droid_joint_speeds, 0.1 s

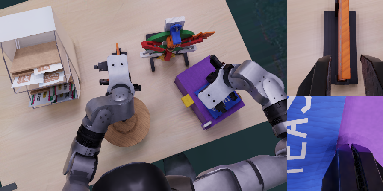R joints -4 -78 2 0 -11 -26 59, 241 -268 90, 31 24 -92, 83 41 38, 0. L joints -54 0 -27 9 -73 61 69, 343 -52 89, 64 -16 -75, -25 -97 0, 21. Camera 93 -26 968, 19 -7 -98, -34 -94 0

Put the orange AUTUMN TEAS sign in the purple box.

[0.13, -0.06, -0.09, -0.07, 0.05, 0.00, -0.02, 1.00, 0.01, -0.01, 0.05, -0.04, -0.06, 0.06, 0.09, 0.79]
